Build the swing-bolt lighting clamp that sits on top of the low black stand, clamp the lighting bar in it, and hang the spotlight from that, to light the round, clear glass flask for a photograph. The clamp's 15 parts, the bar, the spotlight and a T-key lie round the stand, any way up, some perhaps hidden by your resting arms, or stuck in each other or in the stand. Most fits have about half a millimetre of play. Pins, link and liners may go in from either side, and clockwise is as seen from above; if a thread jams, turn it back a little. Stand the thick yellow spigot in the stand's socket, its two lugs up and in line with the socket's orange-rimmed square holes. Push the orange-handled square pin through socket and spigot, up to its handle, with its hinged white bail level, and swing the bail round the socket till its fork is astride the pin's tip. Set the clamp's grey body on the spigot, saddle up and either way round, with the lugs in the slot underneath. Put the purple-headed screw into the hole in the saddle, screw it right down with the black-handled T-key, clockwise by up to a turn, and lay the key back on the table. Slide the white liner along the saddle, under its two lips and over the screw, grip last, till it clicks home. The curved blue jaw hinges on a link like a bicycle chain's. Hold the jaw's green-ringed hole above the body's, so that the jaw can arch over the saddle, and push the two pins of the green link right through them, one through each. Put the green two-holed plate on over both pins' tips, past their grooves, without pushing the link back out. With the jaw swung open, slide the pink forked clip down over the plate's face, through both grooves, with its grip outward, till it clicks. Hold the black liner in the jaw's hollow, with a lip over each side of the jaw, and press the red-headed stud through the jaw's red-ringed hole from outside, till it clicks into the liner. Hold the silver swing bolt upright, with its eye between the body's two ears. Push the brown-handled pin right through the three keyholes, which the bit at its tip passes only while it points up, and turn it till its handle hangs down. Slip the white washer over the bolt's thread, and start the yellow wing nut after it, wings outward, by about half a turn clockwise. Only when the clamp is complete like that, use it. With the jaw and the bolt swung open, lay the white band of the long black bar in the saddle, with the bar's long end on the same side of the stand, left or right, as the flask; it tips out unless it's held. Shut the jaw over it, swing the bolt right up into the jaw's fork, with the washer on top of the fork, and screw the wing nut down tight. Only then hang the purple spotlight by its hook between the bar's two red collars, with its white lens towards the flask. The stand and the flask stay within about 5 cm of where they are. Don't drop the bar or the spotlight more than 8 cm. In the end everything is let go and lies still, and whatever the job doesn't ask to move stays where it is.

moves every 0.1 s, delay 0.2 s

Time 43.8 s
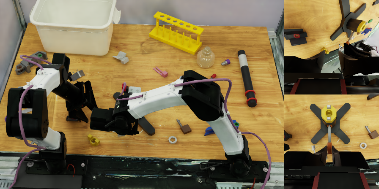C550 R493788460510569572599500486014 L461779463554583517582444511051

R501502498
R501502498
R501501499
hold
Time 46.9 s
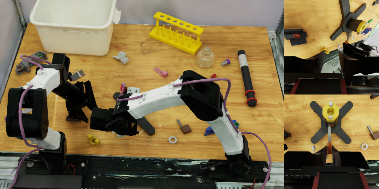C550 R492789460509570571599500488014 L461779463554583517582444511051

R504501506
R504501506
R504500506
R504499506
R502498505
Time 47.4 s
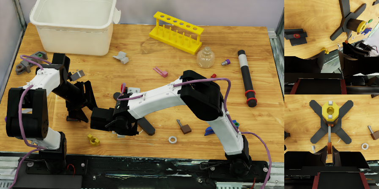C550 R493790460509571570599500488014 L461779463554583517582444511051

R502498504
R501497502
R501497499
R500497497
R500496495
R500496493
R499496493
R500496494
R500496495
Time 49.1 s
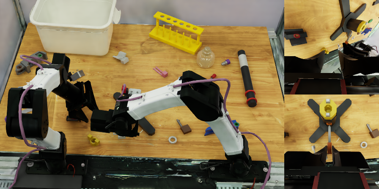C550 R493790459510570570599500486014 L461779463554583517582444511051

hold
hold
hold
hold
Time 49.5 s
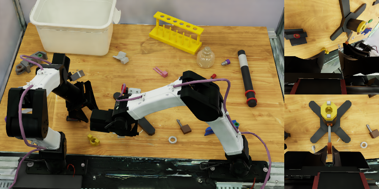C550 R493789459510570571599500486014 L461779463554583517582444511051

R501501499
hold
R502501501
R502501503
R503501504
R503501504
R503501504
R503501505
R503501507
R503502508
R503502508
R503502508
R503502506
R503502506
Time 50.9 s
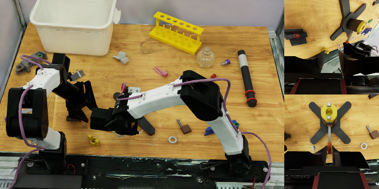C550 R493789460510570571599500486014 L461779463554583517582444511051

R503502506
R503502506
R503502506
R503501505
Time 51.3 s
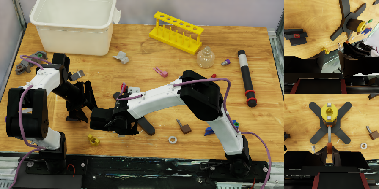C550 R493789461510570571599499487014 L461779463554583517582444511051

hold
R501499498
R501498497
R500498496
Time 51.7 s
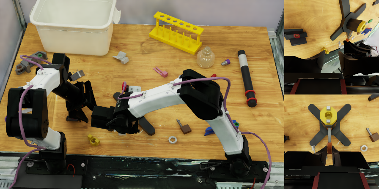C550 R494790463510569572599499486014 L461779463554583517582444511051

R500498496
R500498497
R500498497
R500498497
R500499498
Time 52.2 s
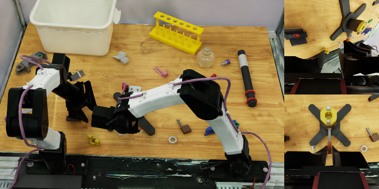C550 R494790463510569571599500486014 L461779463554583517582444511051

hold
hold
hold
hold
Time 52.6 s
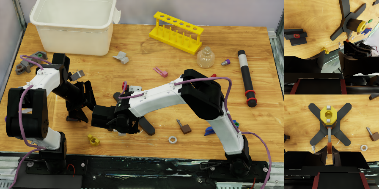C550 R494790462510570571599500487014 L461779463554583517582444511051

R500500502
R501499505500499499490
R501499507
R501499509
R501499511
R502500512
R502500513
R502500513
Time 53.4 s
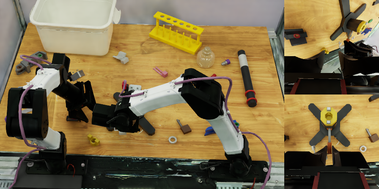C550 R494790463510570570599499488014 L461779463554583517582444511051

R502500513
R502500513
R502500513
R502500513
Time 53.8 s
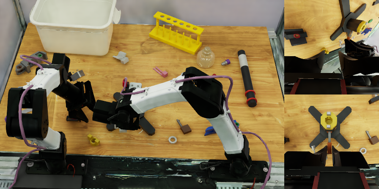C550 R494790466510571570599499488014 L461779463554583517582444511051

R502500512
R502500512
R502499512
R502499513
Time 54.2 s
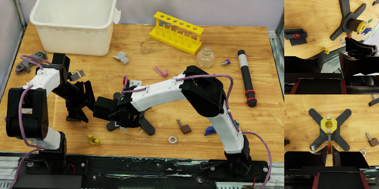C550 R495790469510571570599499488014 L461779463554583517582444511051

R502499513
R502500513
R502500513
R502500514
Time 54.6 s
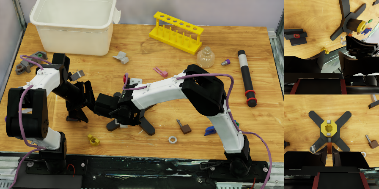C550 R495790470509571570599499488014 L461779463554583517582444511051

R502500514
R502500513
R502500513
R502500513
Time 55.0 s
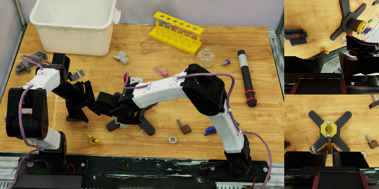C550 R495789470509572569599499488014 L461779463554583517582444511051

R502500513
R502500513
R502500513
R502500513
R500500507503501499490
R499500502503500500490
